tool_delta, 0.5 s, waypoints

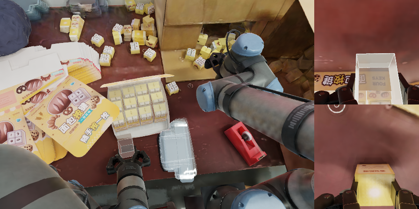R 276 714 379, 0 100 0, 87 0 49, 40. L -73 710 146, -16 70 70, -98 -1 -22, 52. Camera 747, 4 90 42, 100 -5 0

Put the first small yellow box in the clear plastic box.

R501500438500500500461 L463501464500500500460
